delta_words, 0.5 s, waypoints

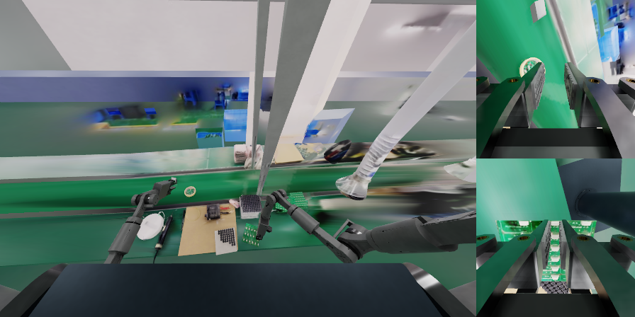R 126 871 264, -9 98 -17, -27 -19 -94, 9. L -429 747 538, 1 68 73, 32 -69 64, 23. Base. Camera 956, 0 68 73, 100 -1 0

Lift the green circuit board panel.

R left 106 up 3 near 12 tipaway 10 ccw 8 tipright 4 close 9 L open 1 B500500500
